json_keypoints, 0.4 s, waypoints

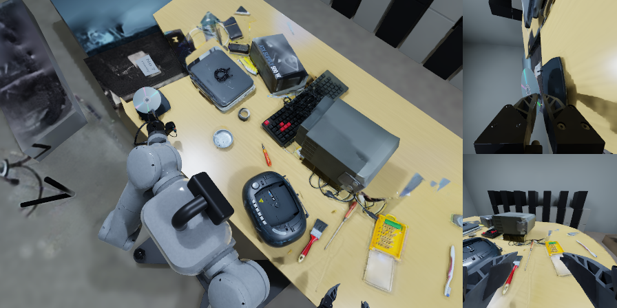R 250 -410 253, 89 36 -29, 38 -93 1, 79. L 117 570 74, 31 89 -34, -11 -32 -94, 5. Camera -5 -173 1262, 22 30 -93, 81 -59 0
{"right": {"points": [144.2, -453.3, 288.7, 231.7, -364.4, 252.9, 269.1, -455.9, 253.6]}, "left": {"points": [80.1, 463.6, 115.0, 115.6, 566.0, 62.0, 118.4, 574.1, 85.4]}}

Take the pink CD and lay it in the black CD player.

{"right": {"points": [146.0, -448.3, 291.3, 240.3, -376.6, 256.0, 263.3, -431.3, 256.0]}, "left": {"points": [80.6, 466.3, 121.6, 119.1, 568.7, 71.3, 121.5, 575.1, 90.1]}}
